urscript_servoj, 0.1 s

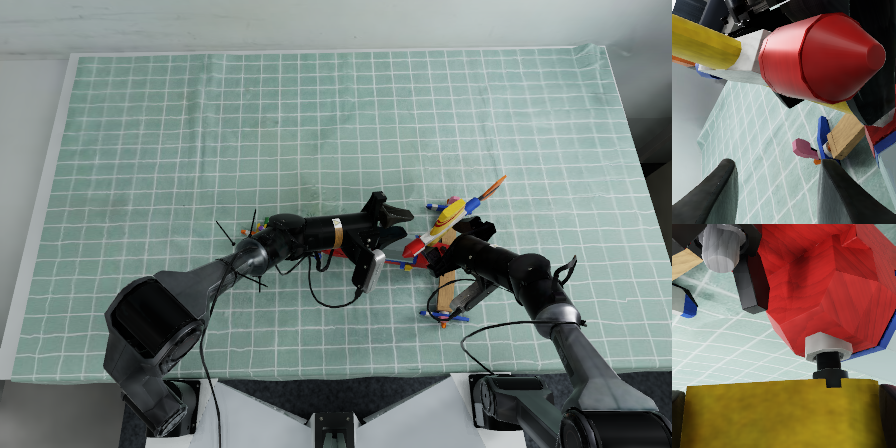R joints -1 73 -28 67 28 89, 286 -203 113, 57 41 -71, -59 81 0, 77. L joints -41 108 -64 66 -37 17, 296 -129 160, 23 -90 -36, -49 21 -85, 33. Camera 6 0 928, 36 -1 -93, -2 -100 0
servoj([-0.0138, 1.2726, -0.4958, 1.1606, 0.4802, 1.5449]) # right
rq_move(65) # right
servoj([-0.7120, 1.8859, -1.1088, 1.1535, -0.6382, 0.2892]) # left
rq_move(174) # left

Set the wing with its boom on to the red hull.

servoj([-0.0169, 1.2950, -0.4795, 1.2261, 0.4720, 1.4620]) # right
rq_move(80) # right
rq_move(173) # left
